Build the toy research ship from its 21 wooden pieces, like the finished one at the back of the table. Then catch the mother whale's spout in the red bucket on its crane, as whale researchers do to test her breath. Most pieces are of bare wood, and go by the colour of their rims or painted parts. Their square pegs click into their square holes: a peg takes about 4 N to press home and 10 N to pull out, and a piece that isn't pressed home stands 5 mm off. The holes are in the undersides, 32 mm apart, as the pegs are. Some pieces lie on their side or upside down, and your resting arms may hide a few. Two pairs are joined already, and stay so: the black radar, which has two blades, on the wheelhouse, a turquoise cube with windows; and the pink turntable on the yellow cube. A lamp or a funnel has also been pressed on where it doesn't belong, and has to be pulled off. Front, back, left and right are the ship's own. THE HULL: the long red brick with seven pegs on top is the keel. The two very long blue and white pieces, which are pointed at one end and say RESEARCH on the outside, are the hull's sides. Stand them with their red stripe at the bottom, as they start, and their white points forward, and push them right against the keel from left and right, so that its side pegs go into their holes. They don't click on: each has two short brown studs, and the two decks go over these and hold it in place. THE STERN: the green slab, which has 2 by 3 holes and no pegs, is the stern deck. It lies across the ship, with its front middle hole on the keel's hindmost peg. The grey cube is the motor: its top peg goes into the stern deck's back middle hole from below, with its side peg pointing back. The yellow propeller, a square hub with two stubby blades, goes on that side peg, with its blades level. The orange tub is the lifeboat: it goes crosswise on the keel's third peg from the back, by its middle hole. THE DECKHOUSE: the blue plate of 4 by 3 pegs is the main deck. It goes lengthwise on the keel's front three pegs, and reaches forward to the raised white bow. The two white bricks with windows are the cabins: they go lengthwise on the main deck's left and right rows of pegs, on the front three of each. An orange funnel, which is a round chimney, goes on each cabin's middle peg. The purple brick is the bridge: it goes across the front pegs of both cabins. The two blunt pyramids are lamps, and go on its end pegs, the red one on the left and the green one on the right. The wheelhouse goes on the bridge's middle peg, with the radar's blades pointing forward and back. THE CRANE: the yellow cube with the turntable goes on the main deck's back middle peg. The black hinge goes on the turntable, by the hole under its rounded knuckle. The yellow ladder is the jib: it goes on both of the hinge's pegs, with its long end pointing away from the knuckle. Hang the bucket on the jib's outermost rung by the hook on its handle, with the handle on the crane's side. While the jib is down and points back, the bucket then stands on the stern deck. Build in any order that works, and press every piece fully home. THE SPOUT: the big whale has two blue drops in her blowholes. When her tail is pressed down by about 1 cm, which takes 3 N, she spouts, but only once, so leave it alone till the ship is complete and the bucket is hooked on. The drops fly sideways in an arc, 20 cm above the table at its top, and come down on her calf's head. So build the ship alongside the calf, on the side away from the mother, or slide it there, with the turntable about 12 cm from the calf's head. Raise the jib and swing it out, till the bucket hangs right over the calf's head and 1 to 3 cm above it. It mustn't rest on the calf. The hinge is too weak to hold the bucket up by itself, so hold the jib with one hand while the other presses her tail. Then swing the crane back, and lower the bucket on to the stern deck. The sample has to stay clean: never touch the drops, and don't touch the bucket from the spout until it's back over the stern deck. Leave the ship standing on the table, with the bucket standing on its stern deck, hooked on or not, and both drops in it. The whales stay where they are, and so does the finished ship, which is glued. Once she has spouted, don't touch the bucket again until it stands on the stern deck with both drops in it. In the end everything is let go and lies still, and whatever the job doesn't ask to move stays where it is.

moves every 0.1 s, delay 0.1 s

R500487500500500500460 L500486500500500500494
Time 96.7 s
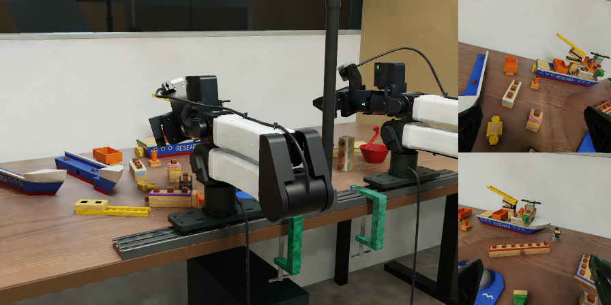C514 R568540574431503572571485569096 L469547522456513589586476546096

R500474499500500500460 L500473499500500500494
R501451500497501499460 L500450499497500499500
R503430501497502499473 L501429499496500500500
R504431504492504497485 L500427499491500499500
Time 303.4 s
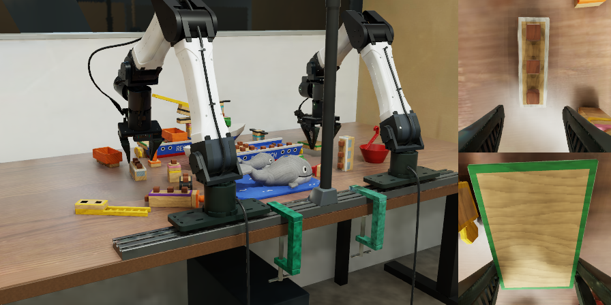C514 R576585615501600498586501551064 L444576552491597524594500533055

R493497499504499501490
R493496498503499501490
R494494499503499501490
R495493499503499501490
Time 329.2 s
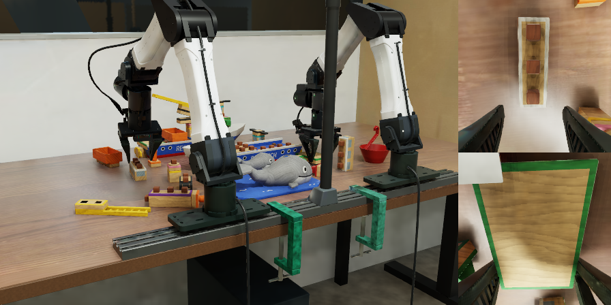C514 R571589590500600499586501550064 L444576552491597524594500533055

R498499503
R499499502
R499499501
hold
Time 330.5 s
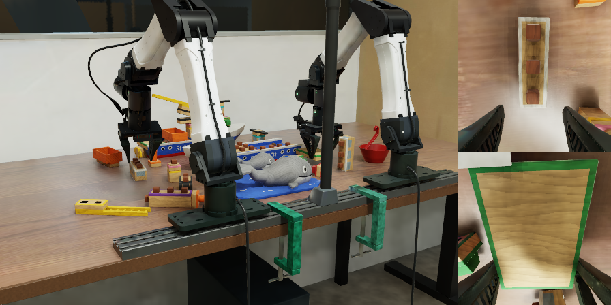C514 R572584589499600501586501550064 L444576552491597524594500533055

R502471494
R494466505
R484467517504499502490
R479471523504500502490
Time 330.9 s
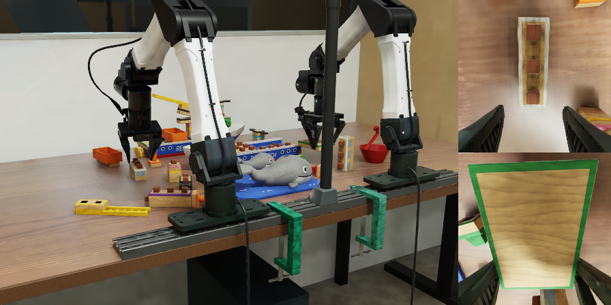C514 R570575589499600500586501551064 L444576552491597524594500533055

R485482517
R484496517
R482502518497501498490
R482503517497500498490
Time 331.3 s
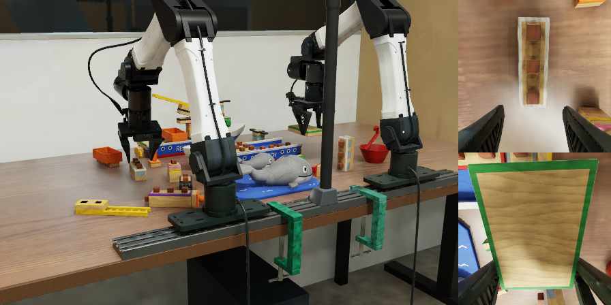C514 R563569598498600503586501551064 L444576552491597524594500533055

R483504517
R484505516
R484507516
R491507507
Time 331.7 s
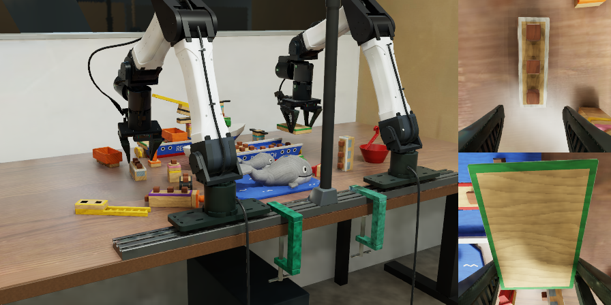C514 R556569605497600503586501552064 L444576552491597524594500533055

R493508503
R494509502
R493510503
R495510501
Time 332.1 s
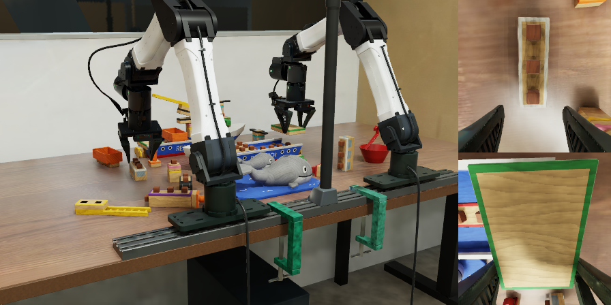C514 R553571608497600503586501552064 L444576552491597524594500533055

R498510498
R500511496
R501511495
R501514494
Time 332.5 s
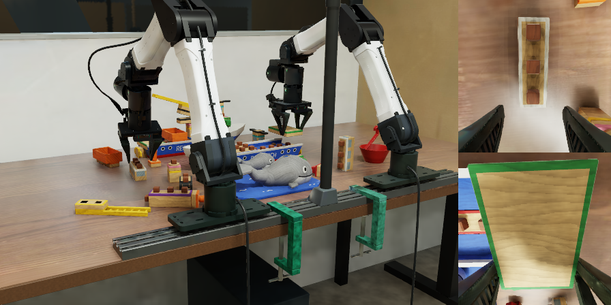C514 R551572609498600502586501552064 L444576552491597524594500533055

R501516494
R502515494
R504514492497501498490
R505513491497501498490
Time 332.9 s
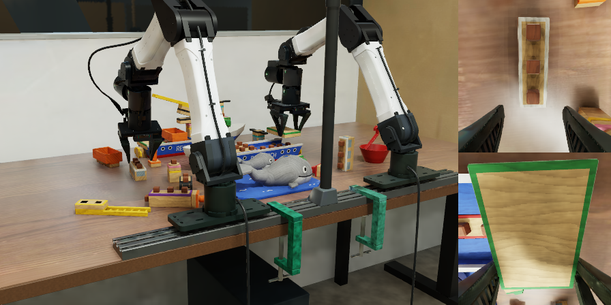C514 R550573609497600504586501552064 L444576552491597524594500533055

R506513491496501498490
R507512491496501498490
R507512491496501498490
R506510493497500498490
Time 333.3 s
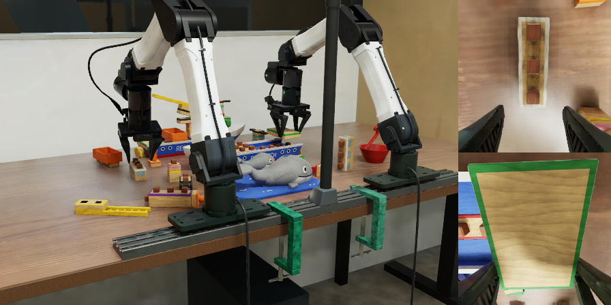C514 R550575608498600502586501551064 L444576552491597524594500533055

R503506496
R502503499
R501502500
hold
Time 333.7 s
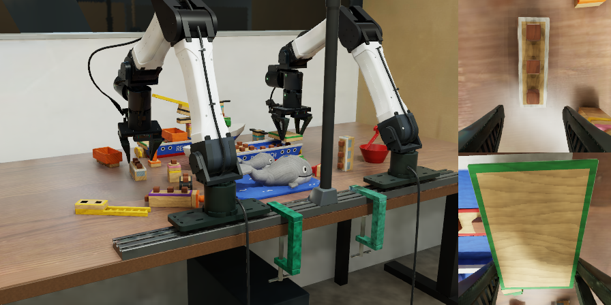C514 R551576607499600501586501551064 L444576552491597524594500533055

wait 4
R500501499
R498502499
R497503498
R497503498
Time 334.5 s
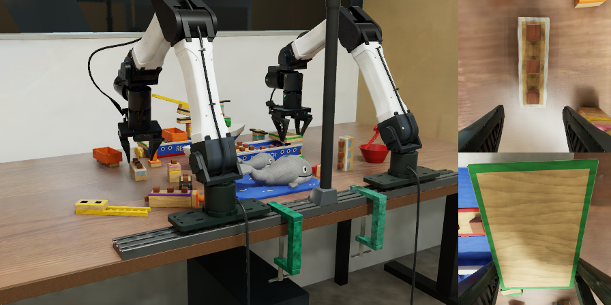C514 R551577607499600500586501551064 L444576552491597524594500533055

R497504497500501500490
R496504497
R496502497
R497501498
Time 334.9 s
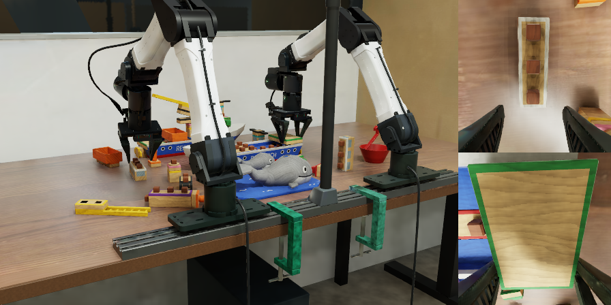C514 R551578607499600501586501551064 L444576552491597524594500533055

R497500498
R497500499
R497500499
R498499499
hold
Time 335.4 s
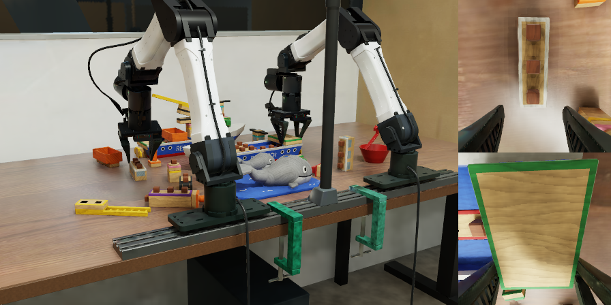C514 R550578606499600500586501550064 L444576552491597524594500533055

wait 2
R499498500
R498498500501500501490
R498498501
R498498501502500501490
hold
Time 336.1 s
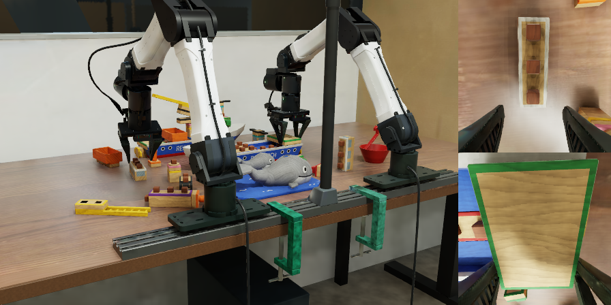C514 R550578606499600501586501550064 L444576552491597524594500533055

R500498499
R501497499
R501497500
R500496500
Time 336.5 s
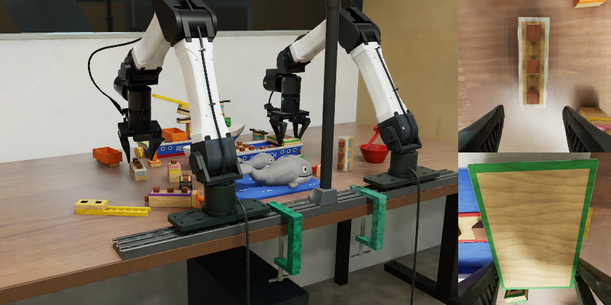C514 R550579606499600501586501550064 L444576552491597524594500533055

R500496500
R500495500
R500495501
R500495501
R500495501
R500495501
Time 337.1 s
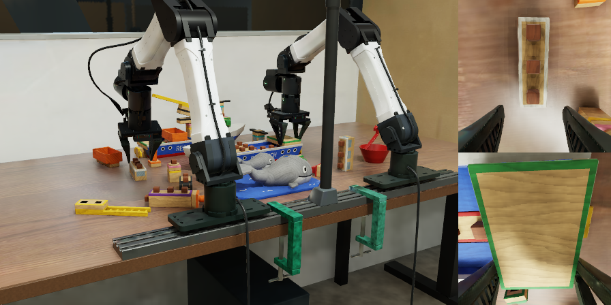C514 R550579606499600501586501550064 L444576552491597524594500533055

R500497501
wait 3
R500501500
hold
R500502500
R500503500
R500503500
R500504500
R500504500
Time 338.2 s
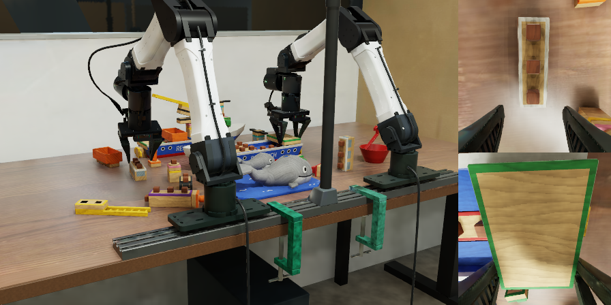C514 R549578606498600502586501550064 L444576552491597524594500533055

R500505500
R500504500
R501504500
R501504500
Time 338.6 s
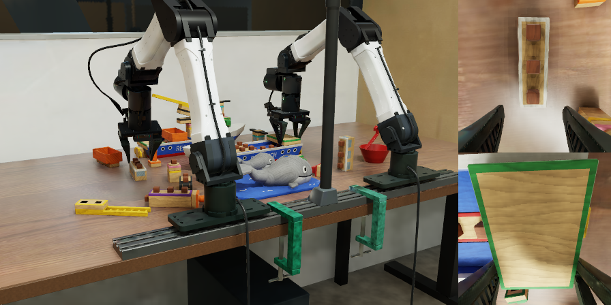C514 R549578606498600502586501550064 L444576552491597524594500533055

R500504499
R500503500
R500503500
R500502500
R500502500
R500502499
R500502499
R500502499
R500502500
R500502500
R501502499
R500502500
R501502500
R501502500
R501502500
R500502500
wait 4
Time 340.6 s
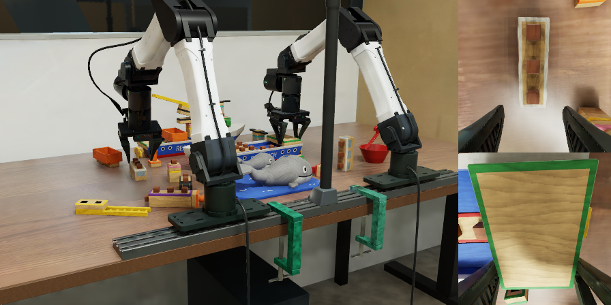C514 R549579606498600502586501550064 L444576552491597524594500533055

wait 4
R501499500
R502499501499500499490
R502499501498500499490
R502499502497500498490
